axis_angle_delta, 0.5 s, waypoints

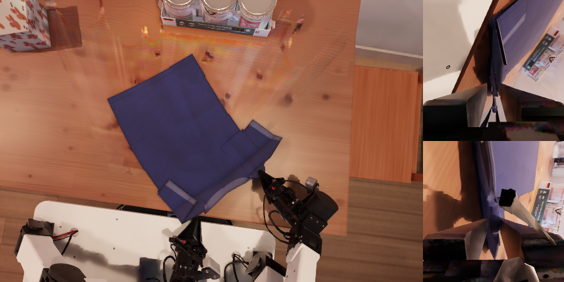R 250 -265 58, 59 60 -54, 41 35 84, 15. L 97 -112 54, 87 -8 -48, 46 48 74, 16. Camera 262 -119 976, 6 0 -100, 16 -99 1

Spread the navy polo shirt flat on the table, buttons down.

right position: 0.0 0.0 -0.1; rotation: -0.94 -0.32 -0.09 0.1; gripper: 3.3
left position: 0.0 0.0 0.0; gripper: 3.3
